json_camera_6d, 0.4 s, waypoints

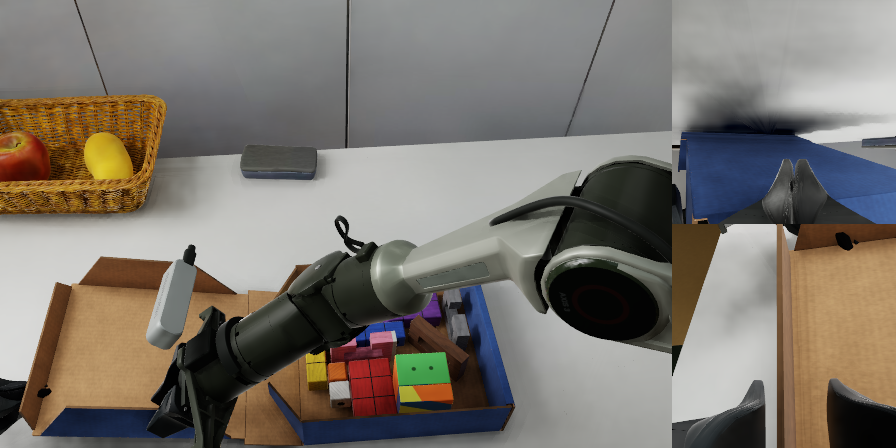R -177 183 603, -78 53 33, -10 -63 77, 27. L -309 186 647, 74 4 67, -50 -64 59, 0. Camera 652, 0 -66 -75
{"right": {"position": [-0.177, 0.183, 0.603], "rotation": [-0.617, -0.566, -0.547, -0.103, -0.631, 0.769], "gripper": 0.027}, "left": {"position": [-0.309, 0.186, 0.647], "rotation": [-0.456, 0.767, 0.451, -0.497, -0.640, 0.586], "gripper": 0.000}}

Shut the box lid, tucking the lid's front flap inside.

{"right": {"position": [-0.176, 0.186, 0.605], "rotation": [-0.624, -0.567, -0.539, -0.099, -0.626, 0.773], "gripper": 0.030}, "left": {"position": [-0.309, 0.187, 0.647], "rotation": [-0.469, 0.759, 0.451, -0.486, -0.648, 0.586], "gripper": 0.000}}
